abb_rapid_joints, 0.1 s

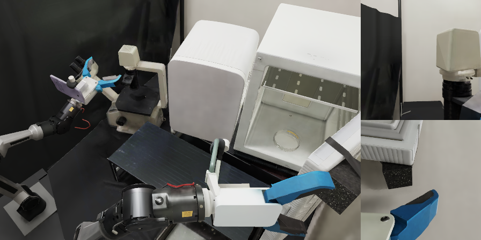R joints -55 73 -119 10 53 33, 219 -591 601, 62 -78 0, 10 8 99, 134. L joints -3 85 -54 -5 -44 143, 529 252 371, 93 -4 36, -4 -100 -1, 135. Camera -81 -508 1034, 57 38 -73, 55 -83 0
T_ROB_R: MoveAbsJ [-54.8,72.7,-118.7,10.1,52.9,32.8], vmax, fine, tool0;
T_ROB_R: g_MoveTo 133.9;
T_ROB_L: MoveAbsJ [-3.1,85.4,-54.1,-4.9,-43.7,143.5], vmax, fine, tool0;
T_ROB_L: g_MoveTo 135.0;

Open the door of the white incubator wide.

T_ROB_R: MoveAbsJ [-56.4,66.9,-113.9,9.7,51.8,33.0], vmax, fine, tool0;
T_ROB_R: g_MoveTo 134.5;
